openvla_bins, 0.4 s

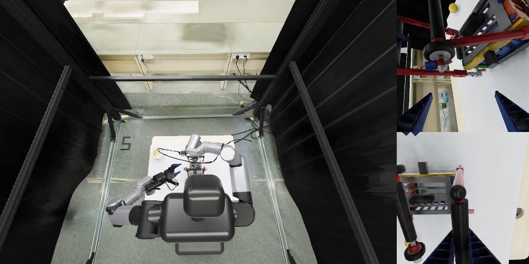R -19 199 1258, -1 43 90, 0 -90 43, 18. L -147 295 1290, 75 -26 60, -16 82 55, 85. Camera 1440, 1 -42 -91

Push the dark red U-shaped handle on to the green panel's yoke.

128 129 131 128 128 128 0 128 128 128 128 128 128 210
